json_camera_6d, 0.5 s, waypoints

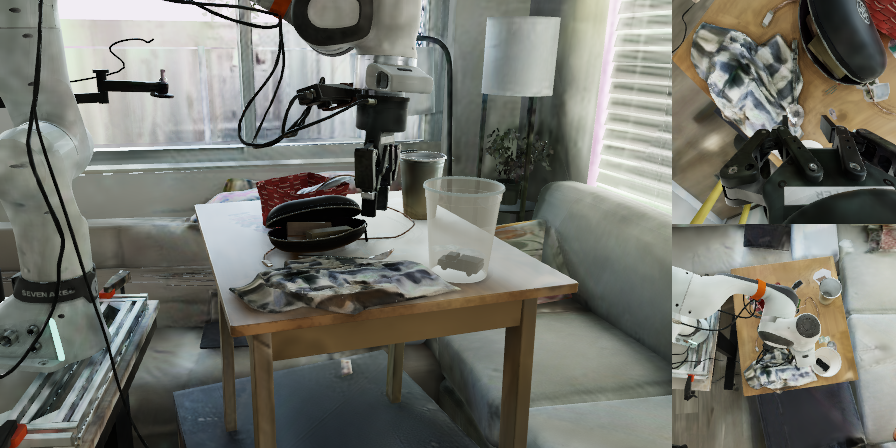R 58 -26 895, -6 97 22, 38 -18 91, 50. Camera 327, 0 -96 -29
{"arm": {"position": [0.058, -0.026, 0.895], "rotation": [-0.922, -0.143, 0.361, 0.383, -0.181, 0.906], "gripper": 0.050}}

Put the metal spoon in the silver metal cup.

{"arm": {"position": [0.060, -0.011, 0.884], "rotation": [-0.930, -0.221, 0.295, 0.340, -0.206, 0.917], "gripper": 0.050}}
